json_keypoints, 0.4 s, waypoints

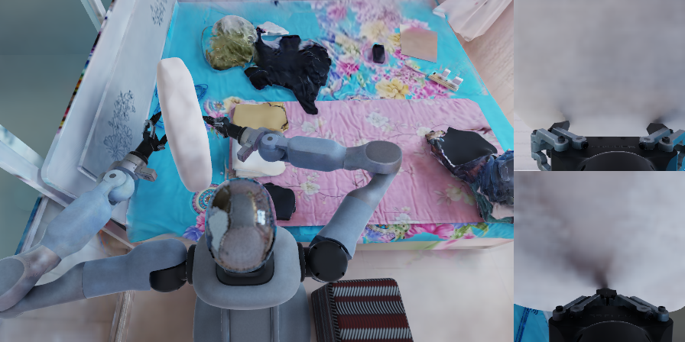R 544 165 423, 52 85 -3, 3 2 100, 0. L 517 295 437, 93 -37 -5, -5 1 -100, 103. Camera -148 -27 1231, 49 -1 -87, -2 -100 0
{"right": {"points": [481.6, 63.0, 427.2, 543.9, 165.1, 413.4, 544.5, 165.5, 433.4]}, "left": {"points": [405.9, 339.5, 443.5, 513.9, 295.2, 375.7, 520.3, 294.3, 498.9]}}

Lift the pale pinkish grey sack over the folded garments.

{"right": {"points": [460.3, 127.7, 427.1, 508.8, 237.4, 416.7, 509.1, 237.4, 436.7]}, "left": {"points": [392.0, 363.0, 433.2, 500.4, 319.2, 365.8, 506.9, 319.7, 489.0]}}
